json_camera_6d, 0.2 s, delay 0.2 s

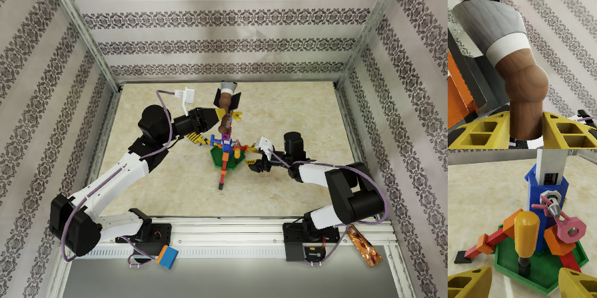R 101 28 954, -89 -7 46, 31 -83 46, 52. L -12 -102 709, 94 -35 7, 14 20 -97, 25. Camera 966, -2 -49 -87
{"right": {"position": [0.101, 0.028, 0.954], "rotation": [-0.346, -0.550, -0.760, 0.307, -0.832, 0.463], "gripper": 0.052}, "left": {"position": [-0.012, -0.102, 0.709], "rotation": [-0.321, -0.918, -0.234, 0.144, 0.197, -0.970], "gripper": 0.025}}

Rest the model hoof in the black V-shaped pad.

{"right": {"position": [0.101, 0.028, 0.954], "rotation": [-0.345, -0.551, -0.760, 0.306, -0.831, 0.464], "gripper": 0.051}, "left": {"position": [-0.010, -0.097, 0.718], "rotation": [-0.289, -0.927, -0.241, 0.126, 0.212, -0.969], "gripper": 0.000}}
